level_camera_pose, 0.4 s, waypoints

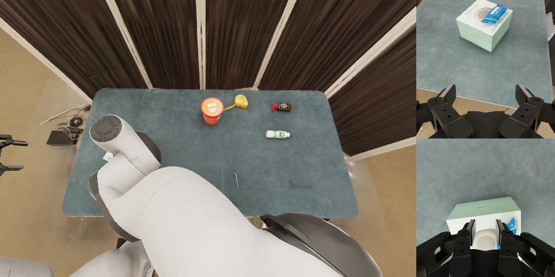R -279 663 180, -16 98 8, -51 -1 -86, 30. L -695 616 160, 64 76 12, 19 0 -98, 85. Camera 833, 1 94 35, 100 -1 0
R430666295484598508449499414030 L326654290564576512519500402085

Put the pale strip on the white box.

R476665284494600496421493440030
